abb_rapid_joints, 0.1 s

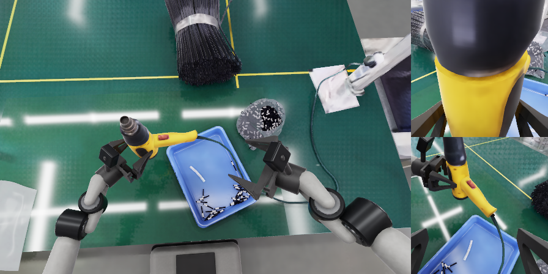R joints -52 79 -62 -119 61 -1 -25, 455 -132 330, 49 77 -40, 85 -53 0, 89. L joints 6 38 -5 -115 28 11 -30, 543 126 203, 70 -69 -18, -70 -71 1, 67. Camera 340 -22 852, 32 -6 -95, -8 -100 3
T_ROB_R: MoveAbsJ [-51.6,79.1,-61.9,-119.4,61.0,-0.5,-24.9], vmax, fine, tool0;
T_ROB_R: g_MoveTo 88.8;
T_ROB_L: MoveAbsJ [5.6,38.2,-5.3,-114.8,27.8,11.3,-29.8], vmax, fine, tool0;
T_ROB_L: g_MoveTo 66.7;

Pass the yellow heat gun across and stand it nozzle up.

T_ROB_R: MoveAbsJ [-52.0,85.2,-62.7,-120.1,62.4,-3.3,-28.7], vmax, fine, tool0;
T_ROB_R: g_MoveTo 89.6;
T_ROB_L: MoveAbsJ [7.8,39.5,-1.3,-114.4,29.7,11.0,-28.4], vmax, fine, tool0;
T_ROB_L: g_MoveTo 25.9;
